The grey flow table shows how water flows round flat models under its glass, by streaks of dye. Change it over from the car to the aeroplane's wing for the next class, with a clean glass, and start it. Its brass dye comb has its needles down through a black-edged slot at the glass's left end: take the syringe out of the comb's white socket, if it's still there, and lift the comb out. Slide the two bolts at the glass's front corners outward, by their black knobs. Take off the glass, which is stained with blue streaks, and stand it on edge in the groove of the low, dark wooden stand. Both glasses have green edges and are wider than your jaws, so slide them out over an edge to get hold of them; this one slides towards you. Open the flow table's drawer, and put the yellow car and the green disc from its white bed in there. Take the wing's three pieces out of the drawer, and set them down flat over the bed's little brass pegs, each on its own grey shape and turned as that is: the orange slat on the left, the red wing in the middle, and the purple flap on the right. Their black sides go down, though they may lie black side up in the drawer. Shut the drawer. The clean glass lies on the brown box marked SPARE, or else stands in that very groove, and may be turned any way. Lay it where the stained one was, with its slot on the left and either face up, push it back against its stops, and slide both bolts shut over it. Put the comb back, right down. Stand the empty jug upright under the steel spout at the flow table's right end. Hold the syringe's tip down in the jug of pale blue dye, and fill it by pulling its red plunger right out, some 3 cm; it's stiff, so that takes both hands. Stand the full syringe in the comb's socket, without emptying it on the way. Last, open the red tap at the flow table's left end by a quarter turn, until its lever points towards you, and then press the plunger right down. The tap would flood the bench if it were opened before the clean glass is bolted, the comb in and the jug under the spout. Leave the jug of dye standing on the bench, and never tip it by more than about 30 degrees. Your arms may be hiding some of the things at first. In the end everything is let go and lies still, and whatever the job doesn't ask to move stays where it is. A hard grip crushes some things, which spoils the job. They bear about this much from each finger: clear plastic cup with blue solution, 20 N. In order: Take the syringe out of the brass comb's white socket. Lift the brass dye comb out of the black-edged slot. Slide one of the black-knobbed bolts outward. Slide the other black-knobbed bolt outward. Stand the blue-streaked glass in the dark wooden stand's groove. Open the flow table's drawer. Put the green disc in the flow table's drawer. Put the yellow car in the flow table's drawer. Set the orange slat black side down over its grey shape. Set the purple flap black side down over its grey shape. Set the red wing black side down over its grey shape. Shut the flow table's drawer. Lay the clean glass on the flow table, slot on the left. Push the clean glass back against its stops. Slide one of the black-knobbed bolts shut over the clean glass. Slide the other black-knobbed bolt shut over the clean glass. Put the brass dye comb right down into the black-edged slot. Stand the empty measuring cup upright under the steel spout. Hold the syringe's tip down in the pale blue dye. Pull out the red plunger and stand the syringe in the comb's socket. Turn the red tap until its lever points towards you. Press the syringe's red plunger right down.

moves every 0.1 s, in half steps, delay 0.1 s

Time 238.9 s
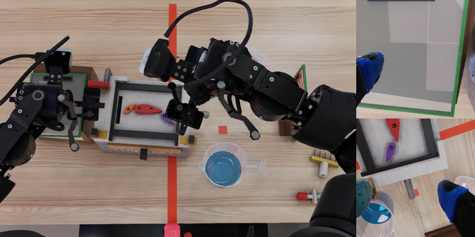C573 R504673310472594517533493594060e566629276 L446694315491593535599511497080e423643251

L468506498
L466506498
L466504498
L474504495
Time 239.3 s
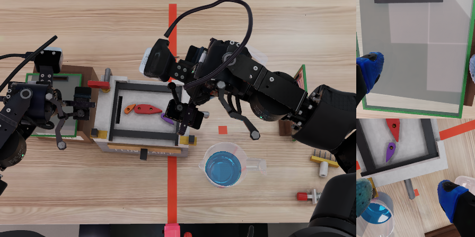C573 R504673310472594517533493594060e566629276 L442694315491593535599511496080e422642249

L478504495
L478504497
L474504497
L474504497
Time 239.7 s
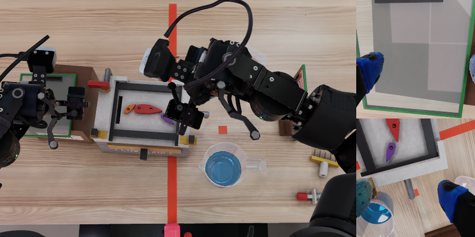C573 R504673310472594517533493594060e566629276 L439694315491593534599511497080e420641249

L480504497
L486506497
L490506496
L492504496
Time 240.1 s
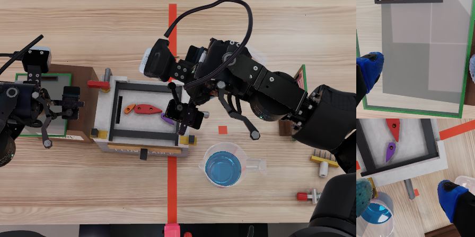C573 R504673310472594517533493594060e566629276 L437694315491593535599511497080e420641248

L492504496
L492504496
L492504496
L494502496
hold
